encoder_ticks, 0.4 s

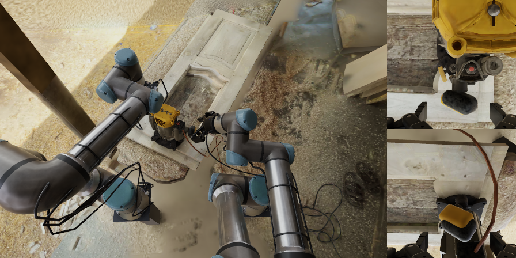R joints 82 -133 148 -121 -53 -64, 280 -16 203, 30 57 -77, -88 47 0, 87. L joints 64 -102 120 -108 -93 -89, 400 208 201, -2 -5 -100, -88 47 0, 88. Camera -176 13 1084, 46 -3 -89, -3 -100 1
2985,535,3736,668,1445,1319,87,2771,889,3410,819,990,1039,88

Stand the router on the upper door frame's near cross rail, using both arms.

2947,482,3688,793,1456,1273,87,2774,878,3370,870,990,1043,88
